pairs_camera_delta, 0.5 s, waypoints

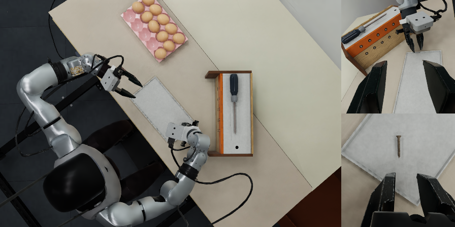R 43 54 1174, -33 -21 92, 26 -96 -13, 23. L -111 -74 1019, 83 50 24, -56 78 29, 40. Camera 1221, 0 -4 -100

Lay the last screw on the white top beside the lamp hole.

R: position x=-10 y=+1 z=+5 rotation rx=-0.8 ry=-2.0 rz=-4.7 grip=+1 | L: grip=+1
